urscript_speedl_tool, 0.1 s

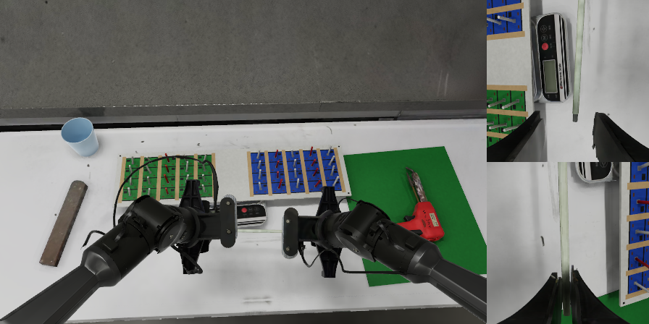R 151 745 269, -11 94 32, 1 -32 95, 6. L -67 717 268, 24 91 33, -1 34 -94, 36. Camera 871, 1 87 50, 100 -1 0

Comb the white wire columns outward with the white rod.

speedl(in_tool([0.000, 0.000, 0.000, 0.04, -0.01, 0.04]), a=5) # right
rq_move(255) # right
speedl(in_tool([0.000, 0.000, 0.000, 0.00, 0.00, 0.00]), a=5) # left
rq_move(163) # left
